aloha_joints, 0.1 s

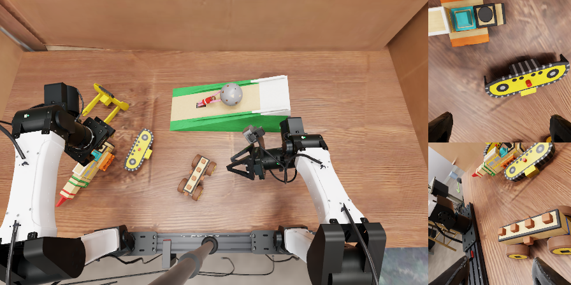R joints 1 82 51 -62 -68 -44, 217 -87 183, -1 92 -38, 67 -28 -69, 43. L joints 8 84 80 -77 1 -45, 274 292 192, 14 1 -99, 79 -60 11, 72. Camera 53 -33 850, 33 0 -95, -1 -100 0
[0.144, 1.474, 1.388, -1.344, 0.012, -0.784, 0.82, 0.023, 1.425, 0.888, -1.085, -1.195, -0.765, 0.50]

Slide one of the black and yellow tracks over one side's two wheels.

[0.297, 1.668, 1.596, -1.393, -0.016, -0.876, 0.82, 0.016, 1.436, 0.868, -1.089, -1.205, -0.762, 0.51]
